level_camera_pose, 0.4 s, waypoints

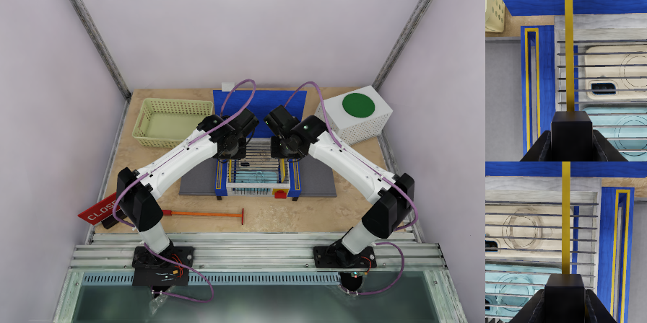R 124 746 466, -4 91 41, 100 4 1, 20. L -49 750 467, 0 91 40, 100 1 -2, 20. Camera 949, -1 87 50, 100 1 0
R531686367496591541600504501020 L488687367500591540600501498020

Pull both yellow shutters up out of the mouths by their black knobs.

R534688366501592540600499500008 L488687367500591541600500498007
